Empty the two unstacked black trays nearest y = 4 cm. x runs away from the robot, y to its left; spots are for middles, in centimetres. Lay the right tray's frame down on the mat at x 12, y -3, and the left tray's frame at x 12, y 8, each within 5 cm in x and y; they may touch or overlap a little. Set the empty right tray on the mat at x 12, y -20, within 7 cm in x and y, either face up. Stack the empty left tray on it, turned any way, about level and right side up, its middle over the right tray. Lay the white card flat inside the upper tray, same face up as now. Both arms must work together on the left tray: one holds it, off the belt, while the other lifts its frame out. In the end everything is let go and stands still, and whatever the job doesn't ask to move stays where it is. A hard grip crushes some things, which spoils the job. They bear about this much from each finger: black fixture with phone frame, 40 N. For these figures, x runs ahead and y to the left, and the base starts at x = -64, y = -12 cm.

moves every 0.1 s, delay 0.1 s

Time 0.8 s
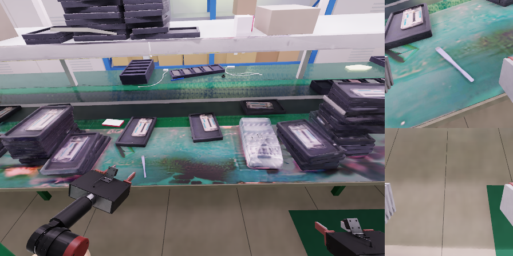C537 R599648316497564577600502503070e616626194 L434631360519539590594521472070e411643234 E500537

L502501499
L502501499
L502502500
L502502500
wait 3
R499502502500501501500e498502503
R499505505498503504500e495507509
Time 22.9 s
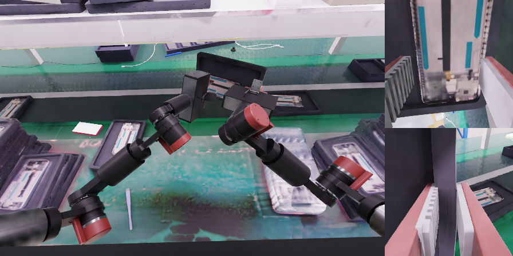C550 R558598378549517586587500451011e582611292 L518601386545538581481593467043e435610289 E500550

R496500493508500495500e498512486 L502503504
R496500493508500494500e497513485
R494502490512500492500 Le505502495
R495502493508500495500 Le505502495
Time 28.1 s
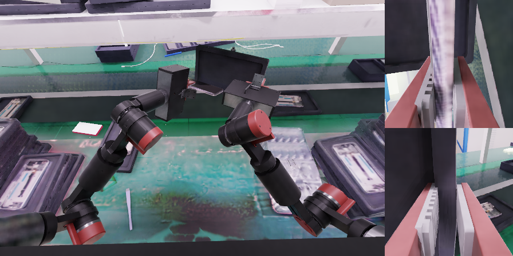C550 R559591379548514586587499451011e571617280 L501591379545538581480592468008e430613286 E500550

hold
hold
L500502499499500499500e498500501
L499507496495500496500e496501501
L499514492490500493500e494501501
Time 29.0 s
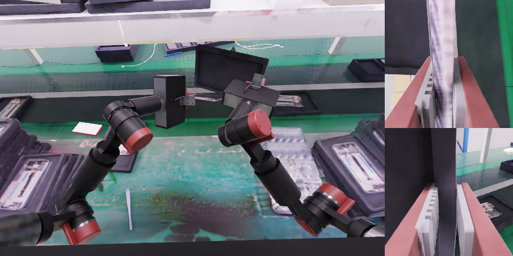C550 R559591379548514586587499451011e571617280 L502601370554550568500580440008e424614287 E500550

L497529465472497487500e482503501
L495528460471496488500e480503500
L494526456470497489500e479502500
L493524454470497491500e479501500
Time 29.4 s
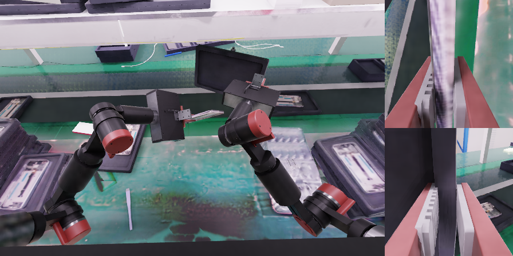C550 R559591379548514586587499451011e571617280 L501612355561563548515551415008e417615287 E500550

L490521452470496494500e480500501
L489517451471496496500e481500500
L488513453474497498500e482500500
L486511457477497500500e484500499
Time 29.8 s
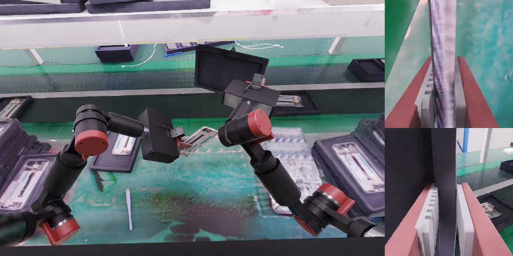C550 R559591379548514586587499451011e571617280 L497620335565573522523508403008e409616287 E500550

L487509462481498500500e486500499
L488506469484498501500e488500499
L491504478489499502500e493499500
L495502487494500501500e495499500
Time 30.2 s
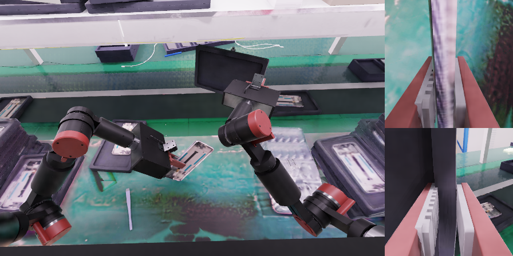C550 R559591379548514586587499451011e571617280 L492624320564577504527482405008e404615287 E500550

L498501495e497500500
hold
hold
hold
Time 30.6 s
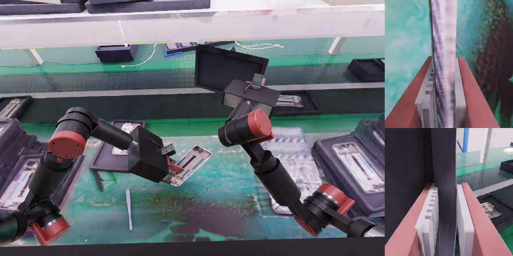C550 R559591379548514586587499451011e570617280 L491624317564577501527479406008e403615287 E500550

hold
R500506497498501504500e498500499
R501521488495503513500e494501495
R501541476491507524500e490503488
R497559462487511533500e485503483
R490568446483515538500e483503479
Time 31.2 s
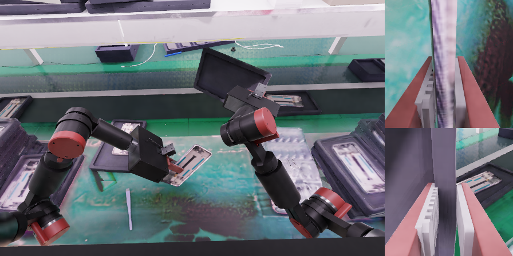C550 R559603371549536580581517443011e567617277 L491624317564577501527478406008e403615287 E500550

R481571431479519541500e480502476
R472565419476522541500e479501475
R467554412474523537500e480499475
R463541409473523533500e481498475
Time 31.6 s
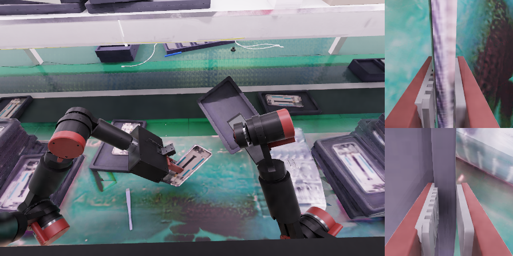C550 R548633335528587541536530412011e558617266 L491624317564577501527478406008e403615287 E500550

R464525414474520527500e483497478
R469512427476516521500e485496481
R478504446482512515500e489496487
R486500467489507508500e494498492
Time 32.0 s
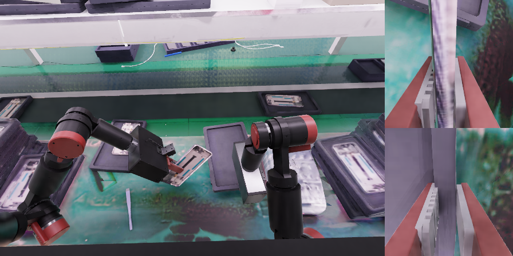C550 R537640307506600507507506400011e552617258 L491624317564577501527478406008e403615287 E500550

R495499488496502502500e497499498
R499500498
hold
hold
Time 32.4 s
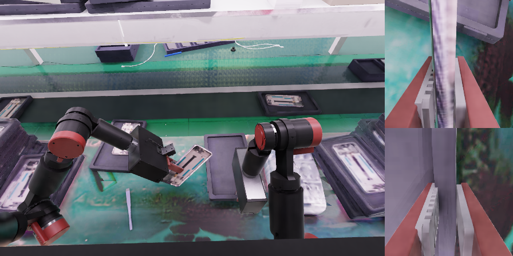C550 R535640301501600500502500400011e551616256 L491624317564577501527478406008e403616286 E500550

hold
R500505500 L500500500485482500500
R500510500 L500500500470464500500
R500512499 L501499500466460499500
R500513499 L501499500466460499500
R500513500 L501500499466459500500
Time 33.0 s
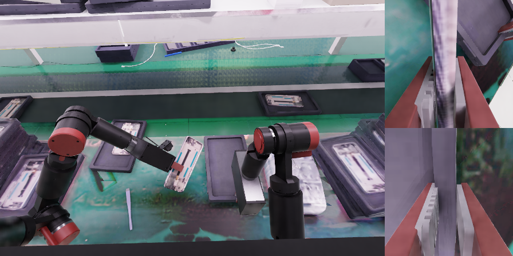C550 R535643301501600500502500400011e552617254 L491623318564577501566446448008e410618284 E500550

R500513500 L501500499466460500500
R500512500 L501505499482479500500
R501512500 L501510500497496499500
R500507500500500500516e507505500 L500513500
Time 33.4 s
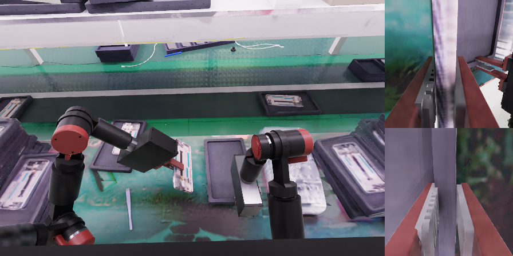C550 R535649301501600500502500400011e553619251 L491624317565576501576435501008e419621279 E500550

R500503500500500500516e506504503 L500513500
R500500500500500500510 L500512500
L499512499
R500493499 L500512499
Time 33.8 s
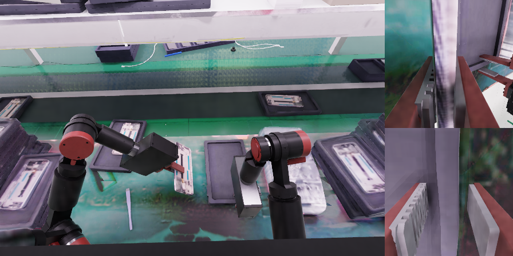C550 R535650301501600500501500400026e555620252 L491630317565576501576435501008e417623275 E500550

R500488500 L500512500
R500492501 L500508500
R500492502503500500516 L500505500
R500488503506500500516 L500506500
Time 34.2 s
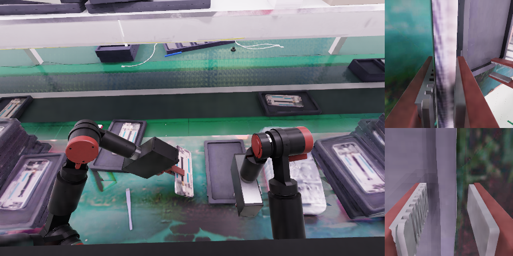C550 R535646301501600501501501400034e554619253 L491634317565576501576435502008e416625273 E500550

R500486504508500500508 L500507500
R500489503507500500500 L500506500
R500495501503477498500 L500508500
R500499500500453495500 L500511500
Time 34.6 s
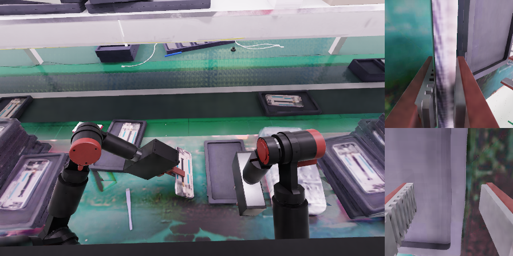C550 R534642302500600510509510401042e555620254 L491636317565576501576435502008e416626272 E500550

R501500501500448494500 L500512500
R500500500500448495500 L500512500
R501500501500447495500 L500510500500500501517
R501500501500448495500 L500507500500500501517
